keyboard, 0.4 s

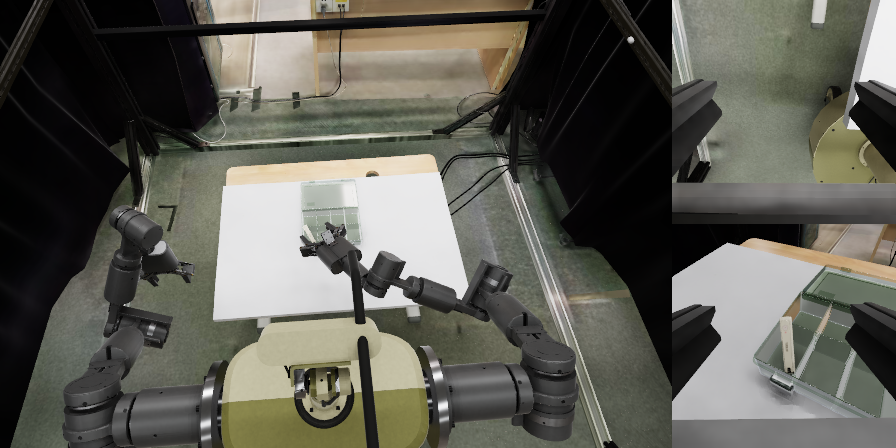R -68 1103 619, -48 48 74, 84 1 54, 76. L -475 1115 460, -1 100 -3, 99 2 11, 78. Camera 1224, 0 86 51, 100 0 0

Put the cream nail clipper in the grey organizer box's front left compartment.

R> d2 r8 s6 z2
